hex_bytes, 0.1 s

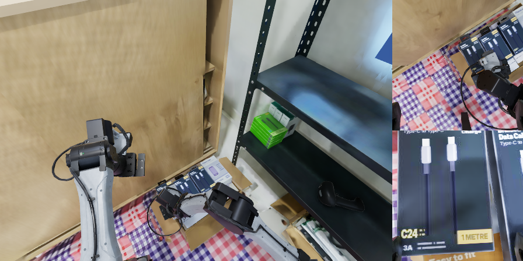R -117 984 396, -20 87 45, 88 -4 46, 97. L -234 576 354, -1 90 44, 100 -1 4, 98. Camera 1264, -1 75 66, 100 2 0

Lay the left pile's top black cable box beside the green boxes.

800800800800800800000800800800800800800000
